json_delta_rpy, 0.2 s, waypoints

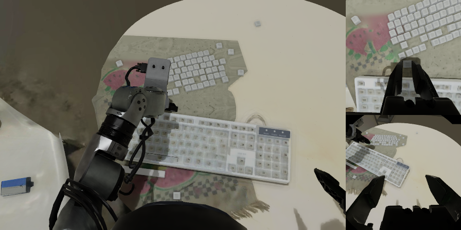R 240 -264 190, 71 36 -61, 43 -90 -4, 82. L 412 84 40, 49 -1 -87, -5 -100 -1, 16. Camera 96 17 699, 38 4 -92, 10 -100 0

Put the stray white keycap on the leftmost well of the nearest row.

{"left": {"position": {"x": -18.2, "y": -12.4, "z": 33.0}, "rotation": {"roll": -0.1, "pitch": -0.8, "yaw": -10.9}, "grip": 0.03}}
